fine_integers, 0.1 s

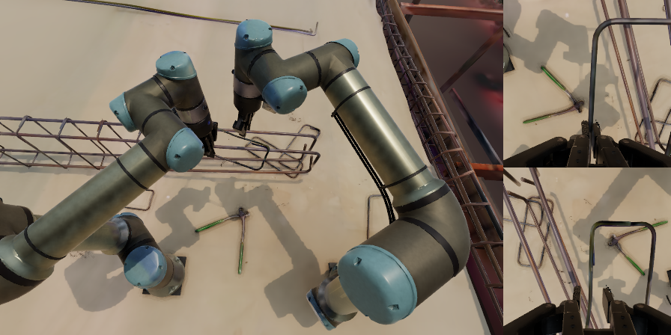R 377 57 427, 1 9 -100, -94 34 2, 28. L 318 161 380, -5 -12 -99, 94 -34 0, 6. Camera -108 21 1030, 50 1 -86, 4 -100 1
37699,5742,42659,-17682,25204,962,2786,31779,16075,37983,25055,17617,-1693,610

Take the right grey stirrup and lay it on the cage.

37698,5742,43057,-17693,25199,962,2817,31776,16078,37991,25053,17615,-1684,0
